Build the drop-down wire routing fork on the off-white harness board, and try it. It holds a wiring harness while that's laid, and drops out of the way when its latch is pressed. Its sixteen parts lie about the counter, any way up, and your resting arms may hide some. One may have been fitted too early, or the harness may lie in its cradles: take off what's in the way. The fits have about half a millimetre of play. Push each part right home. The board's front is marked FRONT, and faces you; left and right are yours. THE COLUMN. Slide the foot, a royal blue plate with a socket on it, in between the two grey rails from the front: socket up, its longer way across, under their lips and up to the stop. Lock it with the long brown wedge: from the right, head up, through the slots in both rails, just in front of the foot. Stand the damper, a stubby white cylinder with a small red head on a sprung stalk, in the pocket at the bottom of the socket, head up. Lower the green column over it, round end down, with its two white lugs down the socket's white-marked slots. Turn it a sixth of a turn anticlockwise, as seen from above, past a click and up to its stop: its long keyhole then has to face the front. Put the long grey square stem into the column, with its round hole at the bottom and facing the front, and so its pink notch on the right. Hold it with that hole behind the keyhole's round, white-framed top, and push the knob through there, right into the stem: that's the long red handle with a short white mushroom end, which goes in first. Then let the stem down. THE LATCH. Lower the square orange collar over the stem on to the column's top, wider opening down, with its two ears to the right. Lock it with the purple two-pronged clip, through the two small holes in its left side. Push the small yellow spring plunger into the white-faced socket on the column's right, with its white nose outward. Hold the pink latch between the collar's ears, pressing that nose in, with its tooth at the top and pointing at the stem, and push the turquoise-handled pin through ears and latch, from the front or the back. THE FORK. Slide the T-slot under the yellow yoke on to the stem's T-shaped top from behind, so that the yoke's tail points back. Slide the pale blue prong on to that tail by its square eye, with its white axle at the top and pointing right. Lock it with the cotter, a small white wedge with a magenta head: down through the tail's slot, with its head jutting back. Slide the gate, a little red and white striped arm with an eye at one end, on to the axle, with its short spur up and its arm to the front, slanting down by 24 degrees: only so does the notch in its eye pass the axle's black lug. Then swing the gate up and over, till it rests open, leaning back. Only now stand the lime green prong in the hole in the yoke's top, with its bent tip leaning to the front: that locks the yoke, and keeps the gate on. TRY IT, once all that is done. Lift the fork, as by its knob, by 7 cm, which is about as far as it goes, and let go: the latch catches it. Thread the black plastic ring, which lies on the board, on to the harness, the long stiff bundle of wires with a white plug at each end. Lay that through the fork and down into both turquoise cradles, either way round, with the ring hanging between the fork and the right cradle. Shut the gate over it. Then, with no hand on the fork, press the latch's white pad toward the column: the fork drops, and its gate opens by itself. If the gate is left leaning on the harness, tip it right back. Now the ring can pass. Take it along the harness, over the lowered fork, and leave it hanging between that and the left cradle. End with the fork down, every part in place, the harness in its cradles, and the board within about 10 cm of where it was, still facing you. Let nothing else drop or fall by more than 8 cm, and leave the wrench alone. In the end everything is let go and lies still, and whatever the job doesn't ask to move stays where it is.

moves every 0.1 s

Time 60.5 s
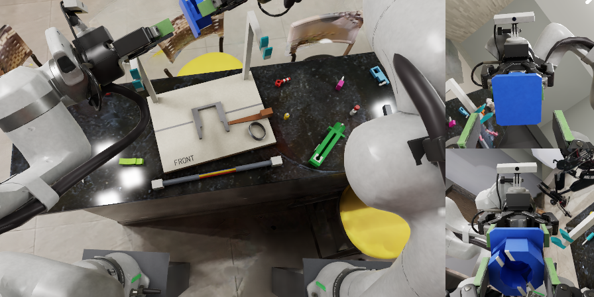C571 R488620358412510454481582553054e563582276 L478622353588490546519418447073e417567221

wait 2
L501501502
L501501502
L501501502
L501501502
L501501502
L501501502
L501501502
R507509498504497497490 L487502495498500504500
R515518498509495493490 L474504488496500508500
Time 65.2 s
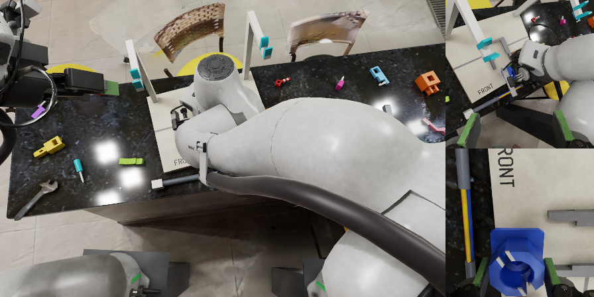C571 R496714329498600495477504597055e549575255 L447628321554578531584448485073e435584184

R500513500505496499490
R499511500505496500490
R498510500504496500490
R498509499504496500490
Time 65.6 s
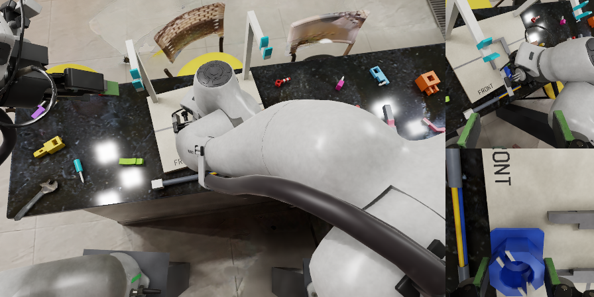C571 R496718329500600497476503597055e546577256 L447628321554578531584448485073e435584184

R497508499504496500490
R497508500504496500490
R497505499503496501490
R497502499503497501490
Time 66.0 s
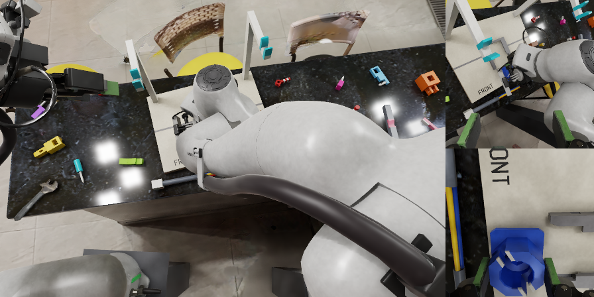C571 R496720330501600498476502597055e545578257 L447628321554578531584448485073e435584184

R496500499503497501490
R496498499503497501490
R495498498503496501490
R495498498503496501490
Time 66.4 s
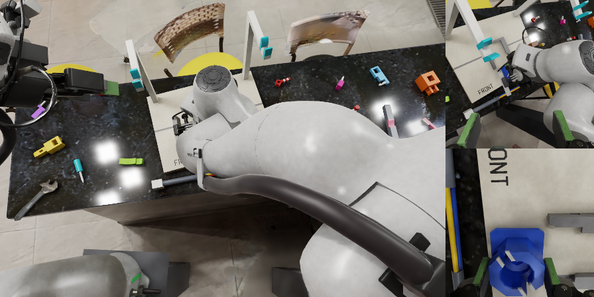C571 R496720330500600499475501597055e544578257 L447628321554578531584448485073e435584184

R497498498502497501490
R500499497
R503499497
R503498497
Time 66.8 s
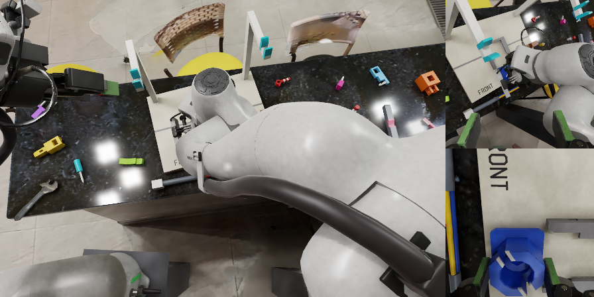C571 R495721330500600500473500596055e545578257 L447628321554579530584448486073e435584184

R502498497
R501497497
R500496498
R500497498
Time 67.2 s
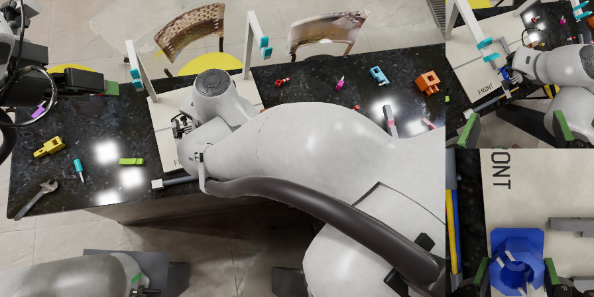C571 R495720329500600500473500596055e545578257 L447628322554579530584448486073e435584184

R500498499
hold
hold
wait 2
R500501501501500499490
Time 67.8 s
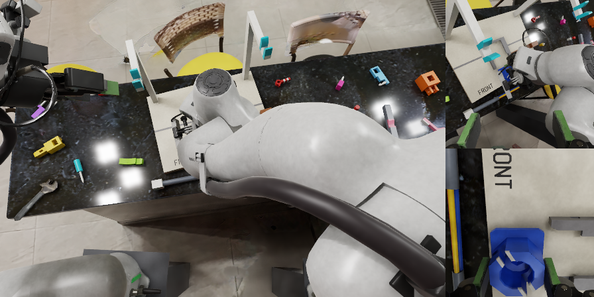C571 R495720329499600500473500596055e546577256 L447628322554579530584448486073e435584184

R500502502502500499490
R498502507
R496503513
R495503518
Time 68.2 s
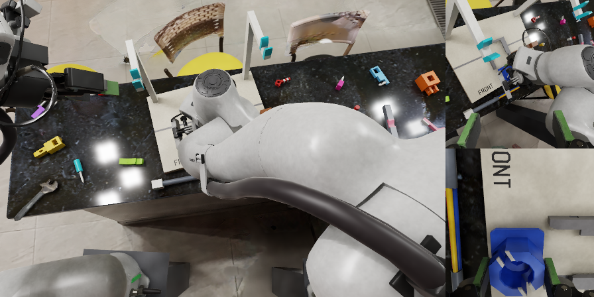C571 R495720330500600501473499596055e546577257 L447628322554579530584448486073e435584184

R493503523
R493504525
R493506525
R493508522
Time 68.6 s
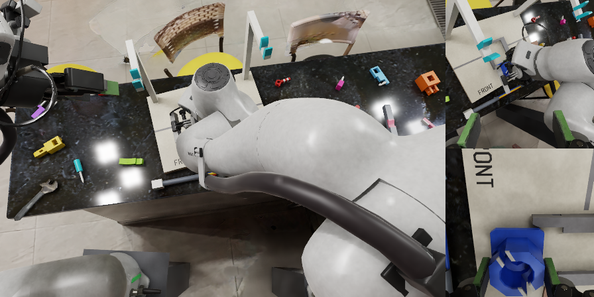C571 R494719334499600503474497596055e545578258 L447628322554579530584448486073e435584184

R494509521
R495508519
R495508517
R496508515
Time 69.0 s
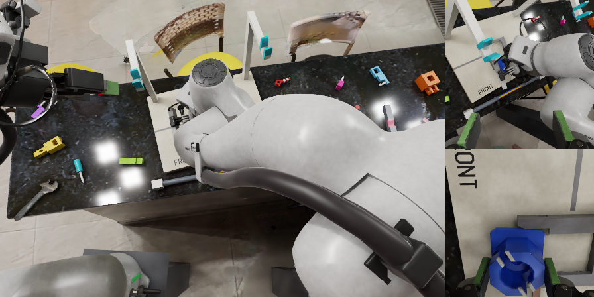C571 R493719338499600504474496597055e543580259 L447628322554579530584448486073e435584184

R496507515
R497507512498498499490
R497507510498498499490
R497506510498498499514
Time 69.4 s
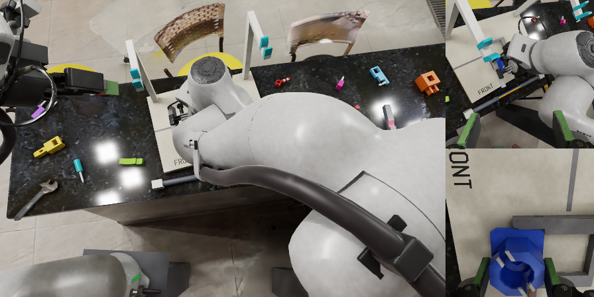C571 R493720339500600504474496597055e542580260 L447628322554578530584448486073e435584184

R497506510498499500513
R497506510498499500513
R497506508498499500507
R497507504
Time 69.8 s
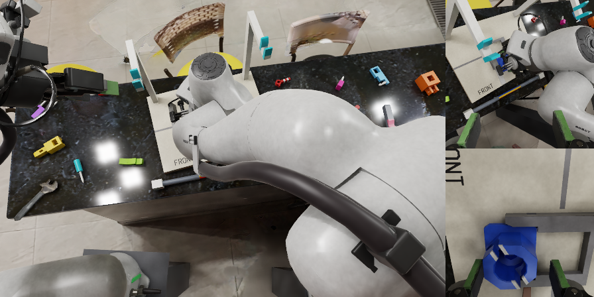C571 R493720341500600503474497596068e542581261 L447628322554578530584448486073e435584184

R496506501
R497504500
R498501499
hold
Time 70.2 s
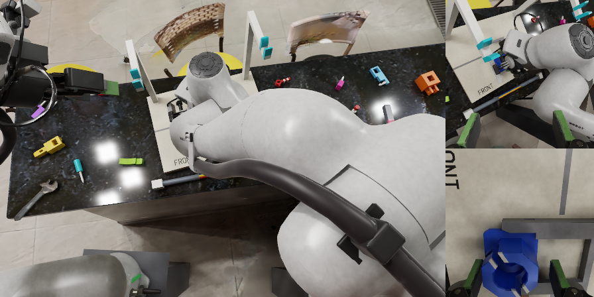C571 R492722342500600502473498596068e540583262 L447628322554578530584448485073e435584184

R501498498
R501498498
R500499504505500501500
R498500509509500502500
R497500516509500502500
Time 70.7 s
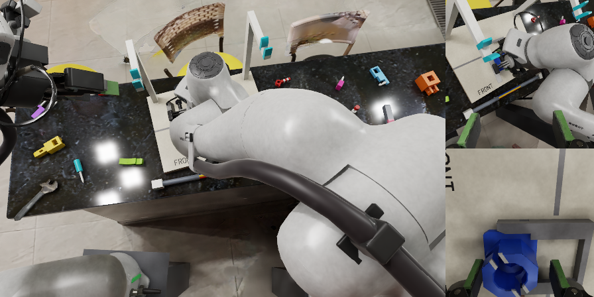C571 R491721343498600505473495596068e540583262 L447628322554578530584448485073e435584184

R497502519508500501500
R497502521506500500500
R497502524505500500500
R498502524504500500500
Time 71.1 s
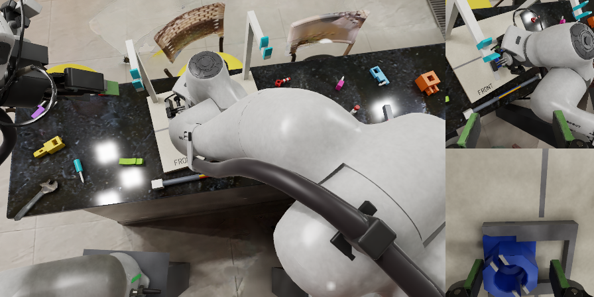C571 R489721347497600508473492596068e539584263 L447628322554578530584448485073e435584184

R499503523504500500500
R499503520503500499500
R498503518
R498503514
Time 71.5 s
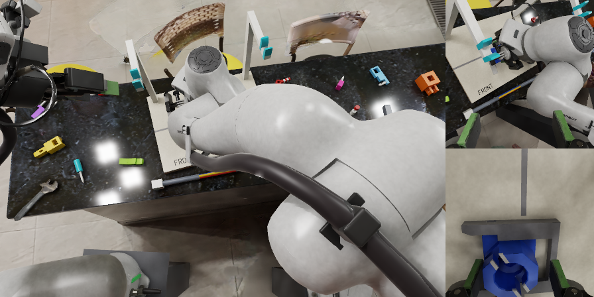C571 R488721351497600509474490596068e538586265 L447628322554578530584448485073e435584184

R499503513
R500503513
R500502513
R501502511
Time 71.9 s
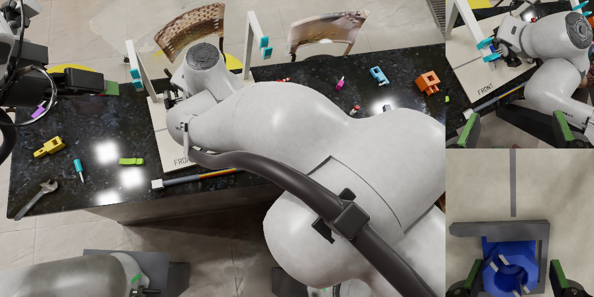C571 R488721354497599510473490596068e537587266 L447628322554578530584448485073e435584184

R501502508
R501502505
R502502504
R502502503
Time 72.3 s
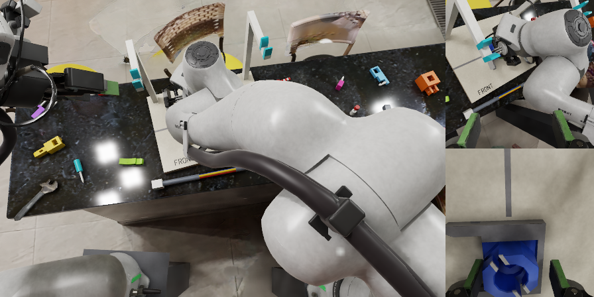C571 R488721355497599510473489596068e537587267 L447628322554578530584448485073e435584184

R502502503
R502501503
R502500503
R501500502
R501500502
R501500502
R501500502
R501500502
R501500502
R501500502
R501500502
R503487497
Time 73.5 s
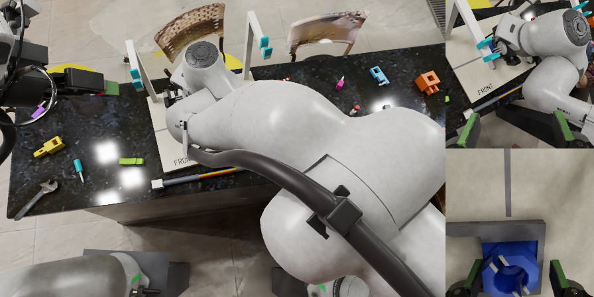C571 R488722355498599510473490596068e537587267 L447628322554578530584448485073e435584184

R504475493
R509472487501506502500
R514470481502512505500
R521470472503518508500
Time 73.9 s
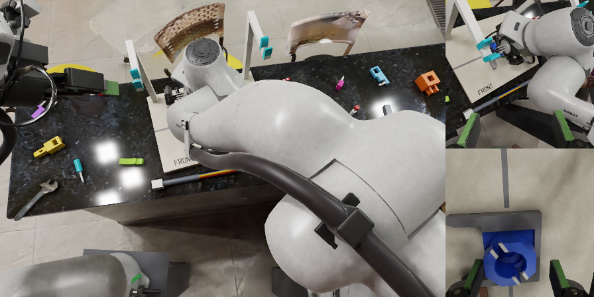C571 R490717355498599512478488597068e539585264 L447628322554578530584448485073e435584184

R526471463503522510500
R528476455502525511500
R528479450502527512500
R525484450501527512495
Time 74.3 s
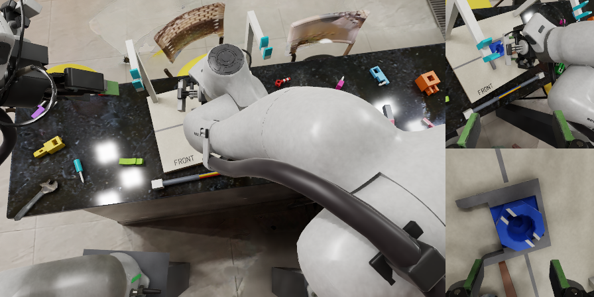C571 R498712351494598517502483599067e546578258 L447628322554578530584448485073e435584184

R522489452500528512495
R519494456500528512495
R516498461500528512500
R514502465499528512500
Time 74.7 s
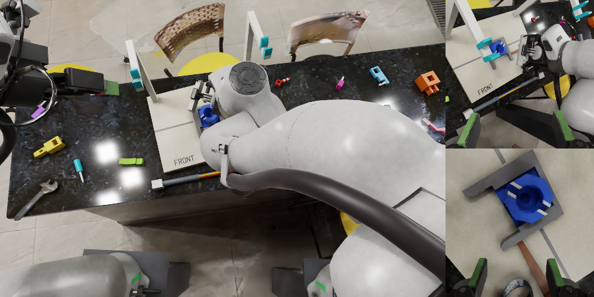C571 R505711344491597520529483594061e551574254 L447628322554578530584448485073e435584184

R513505468498528511500
R513504473498529511500
R514503477498529510500
R516500482498529510500
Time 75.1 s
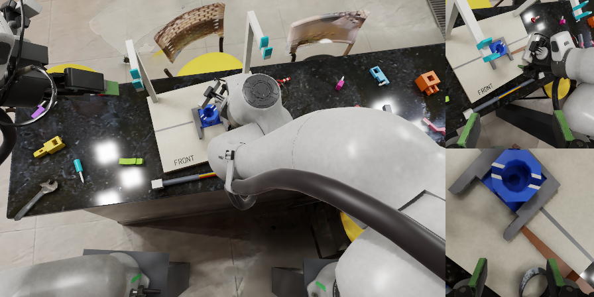C571 R509714341490597522554487583061e552573253 L447628322554578530584448485073e435584184

R518497486498529510500
R521494490498528509500
R522491492498528509500
R523489495499527509500
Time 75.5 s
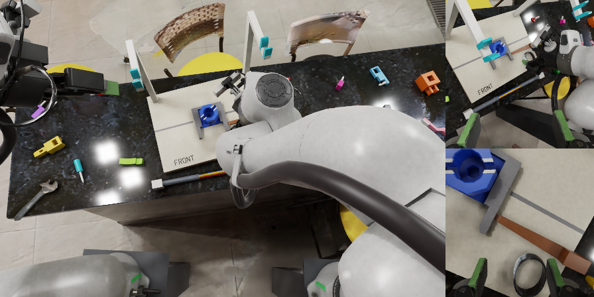C571 R517713344491597524575491566061e553573253 L447628322554578530584448485073e435584184

R523487497499526509500
R524486499498524508500
R524486500498523508500
R515490494498516507500
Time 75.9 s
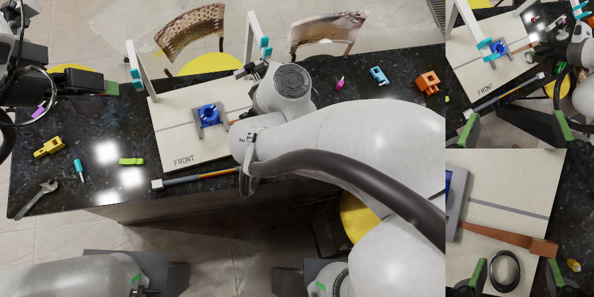C571 R526710349492596527588494547061e556572253 L447628322554578530584448485073e435584184

R512492493497515506500
R509493492496514506500
R508494492496514506500
R506496493496511505500
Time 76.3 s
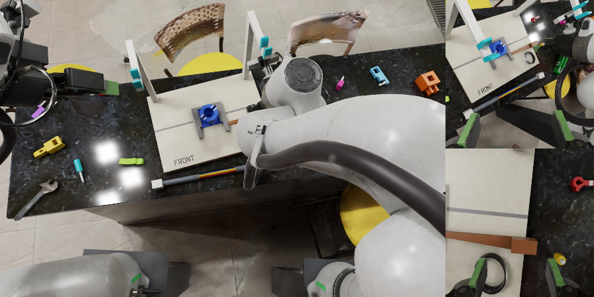C571 R531709352493596528594496535061e557572253 L447628322554578530584448485073e435584184

R503497493497508505500
R501499492497506505500e514496500
R501500493497505504500
R501500494497505504500
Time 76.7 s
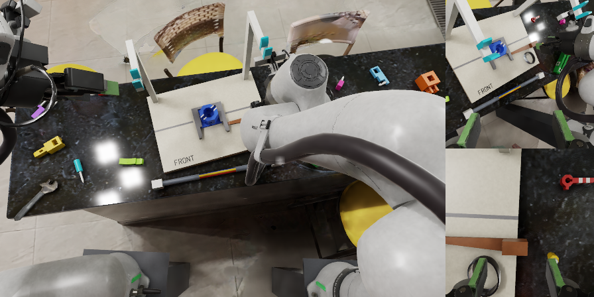C571 R534709354494596528595497530061e558572254 L447628322554578530584448485073e435584184

R500500494497504504500
R498500494497504504500
R496501492497503504500
R494501490497502504500
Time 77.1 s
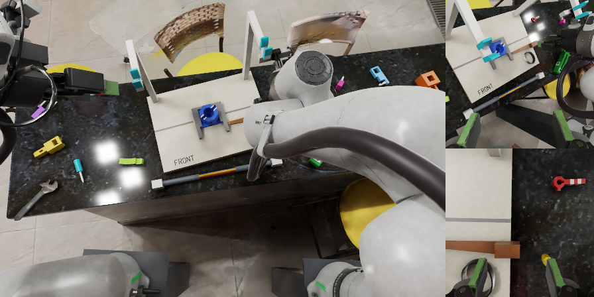C571 R536708355494596528596498528061e559572255 L447628322554578530584448485073e435584184

R493502489497502503500
R492502488497501503500
R492502489497501503500
R492501489497501503500
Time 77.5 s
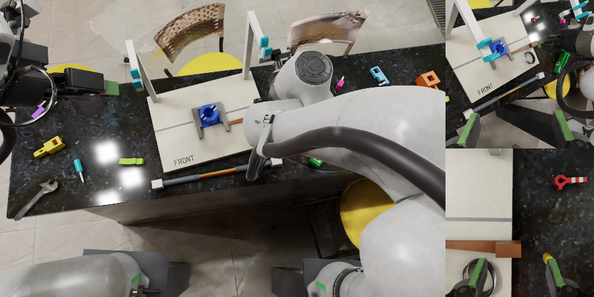C571 R535709355493596527596499528061e559572255 L447628322554578530584448485073e435584184

R494500490498501503500
R496499493
R498498495
R500498495
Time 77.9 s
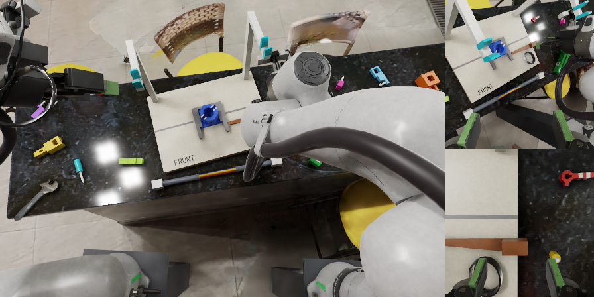C571 R534709354492596526596501527061e559572255 L447628322554578530584448485073e435584184

R501498496
R501499496
R501500497
R501500498
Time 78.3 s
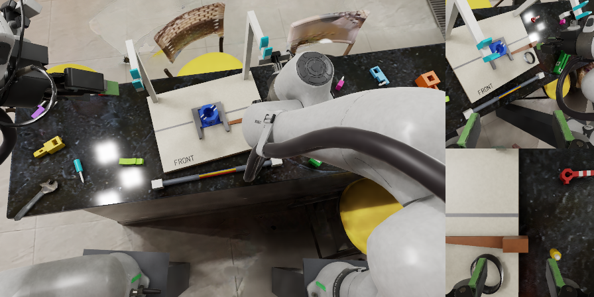C571 R534708353491596525596502527061e560571254 L447628322554578530584448485073e435584184

hold
hold
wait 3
R499510503
R498517505
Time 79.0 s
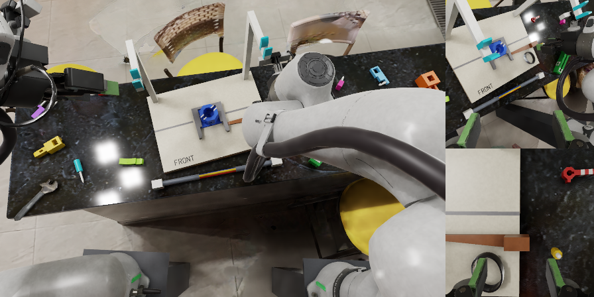C571 R534709352490596525596503527061e560571254 L447628322554578530584448485073e435584184

R498521507500500498500
R500523510
R499523514501500497500
R499521515502500497500
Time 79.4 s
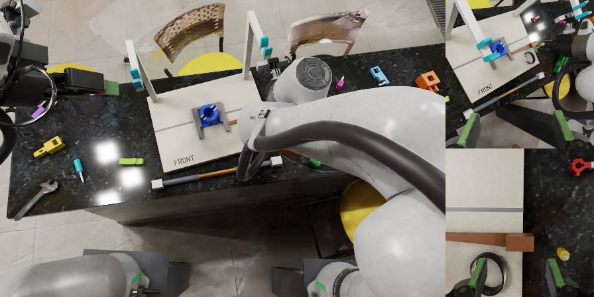C571 R533714351489597523596504528061e558573257 L447628322554578530584448485073e435584184

R499519516502500497500
R499516515502500497500
R499515515
R499515514
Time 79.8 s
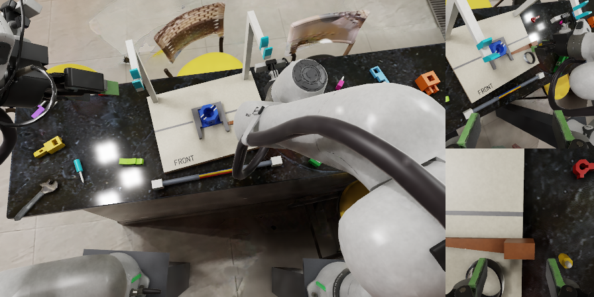C571 R533717352490597523596503528061e555575260 L447628322554578530584448485073e435584184

R500515514
R500513513
R500510512
R500508511
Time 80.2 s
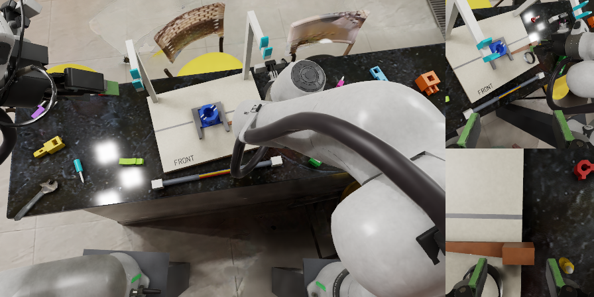C571 R533719353490597523596503528061e554576261 L447628322554578530584448485073e435584184

R500507510
R500507510
R500507510
R500507509
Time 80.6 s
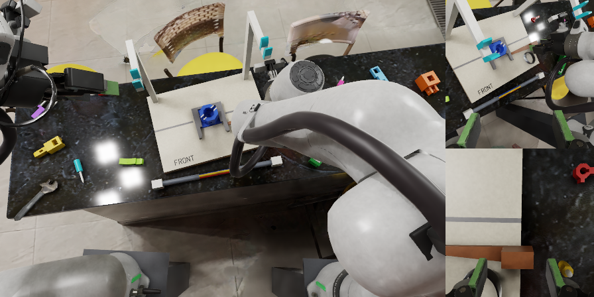C571 R533719354491597524596502528061e553577262 L447628322554578530584448485073e435584184

R500505506
R500503504
hold
hold
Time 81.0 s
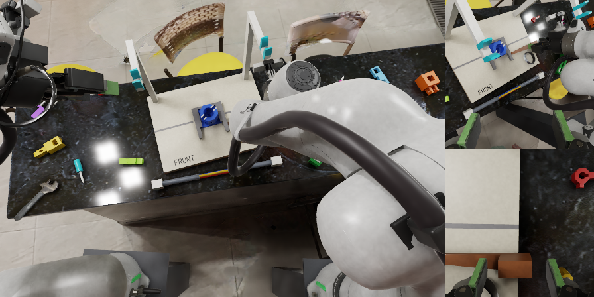C571 R533721356492597525596500528061e551578264 L447628322554578530584448485073e435584184

R499498499
R499498498
R500498498
R500498498
R500498498
R500498498
R500498498
R500498498
R499497497
R499497496
R499497496
R500498495
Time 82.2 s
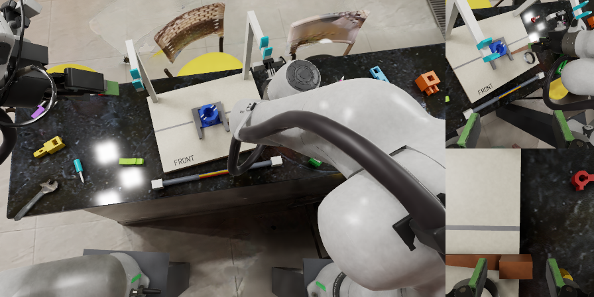C571 R533720356492596525596501528061e551578263 L447628322554578530584448485073e435584184

R500499495499501500460
R500500495499501500460
R501500495499501500460
R501500495499500500460
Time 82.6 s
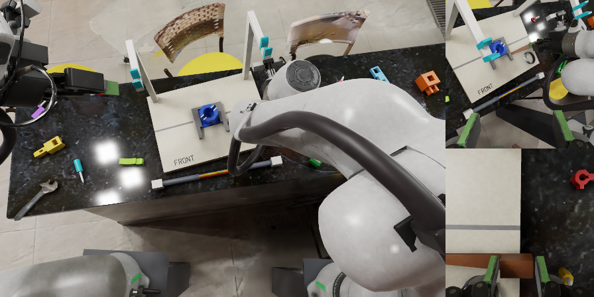C571 R532720356492596525596501528037e552578263 L447628322554578530584448485073e435584184

R501500496499500500461
R501500497500500500465
R500500499500500500465
R500500500500500500465
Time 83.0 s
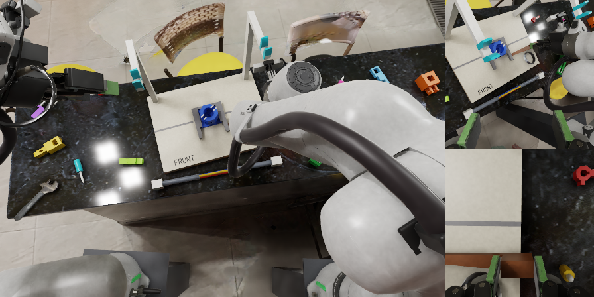C571 R533720355492597525596501528035e552577263 L447628322554578530584448485073e435584184

hold
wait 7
R488500498
R475500495
R464500493
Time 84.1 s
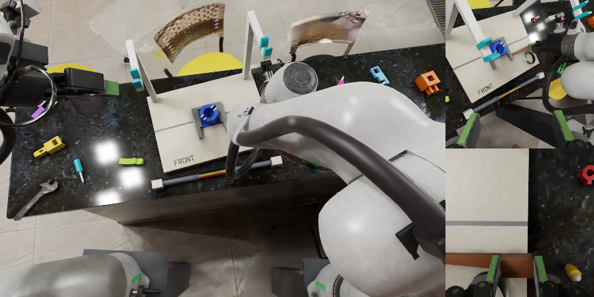C571 R529720354491597525596502527035e551577262 L447628322554578530584448485073e435584184

R458500493
R459501494501501500490
R460502496
R455501495
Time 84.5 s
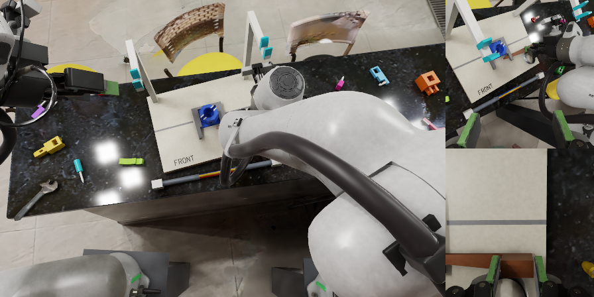C571 R525720352493596525597500525035e548578260 L447628322554578530584448485073e435584184

R450501494
R446501493
R447501494
R500500500500500500490
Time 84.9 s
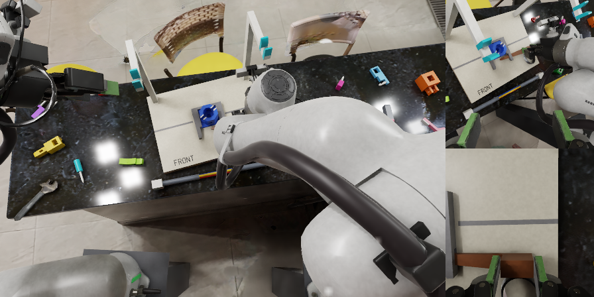C571 R521720351493596526597500524035e546578259 L447628322554578530584448485073e435584184

R500500500
R504500501
R504500501
R507500502
R510500503
R512500503
R515500504
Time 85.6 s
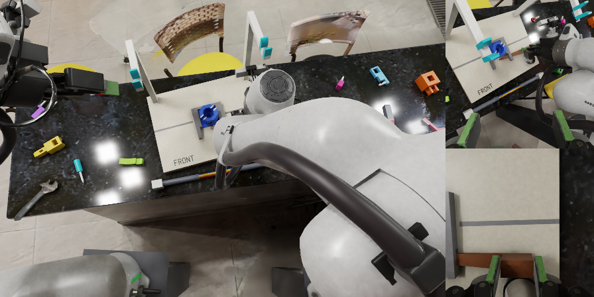C571 R521720351493596526597500523035e546578259 L447628322554578530584448485073e435584184

R516500504
R515500503
R509500501
R504500499
